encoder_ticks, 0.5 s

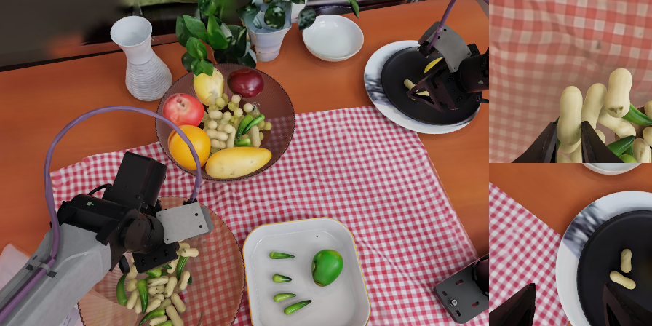R joints -20 83 55 -33 -19 -34, 343 -465 133, 55 15 -82, 31 -95 3, 48. L joints -43 124 92 -48 6 52, 317 78 45, 7 -20 -98, -99 9 -9, 16. Camera 117 25 698, 38 -19 -91, -45 -89 0
1822,2989,2678,1667,1830,1664,48,1553,3455,3095,1507,2111,2640,16

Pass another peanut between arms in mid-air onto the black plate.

1922,2853,2573,1712,1764,1735,47,1554,3448,3096,1506,2112,2640,11
